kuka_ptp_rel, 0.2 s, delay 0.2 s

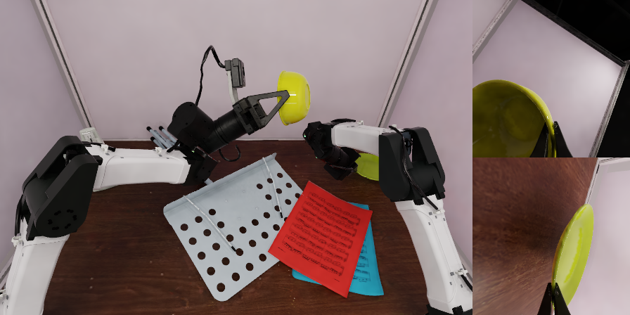R joints 17 141 116 -61 49 -7, 502 -384 62, 26 -72 -65, 25 -60 76, 3. L joints -48 124 95 67 31 -52, 327 -92 414, 7 -85 53, -88 20 44, 6. Camera -163 0 661, 77 0 -63, 0 -100 0

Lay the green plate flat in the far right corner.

R: PTP_REL {A1 0.00, A2 -0.05, A3 0.05, A4 -0.05, A5 0.00, A6 0.01}
R: GRIP(0.0)
L: GRIP(0.0)
